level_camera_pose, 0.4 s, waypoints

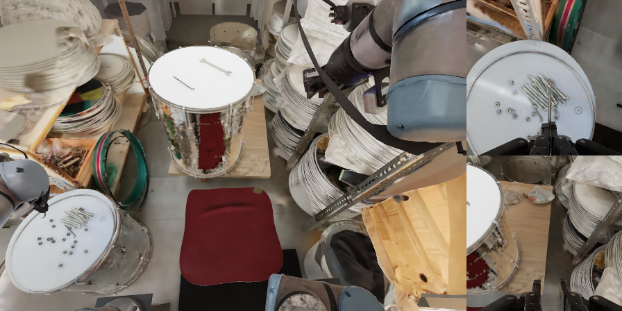R 212 287 392, -3 86 50, 100 0 7, 24. L -546 587 206, -1 100 1, 91 0 41, 3. Camera 771, 3 82 58, 100 -4 0
R553572348497586550600500507024 L363647302499600501591500541003

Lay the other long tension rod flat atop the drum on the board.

L390604315498600501582501557000
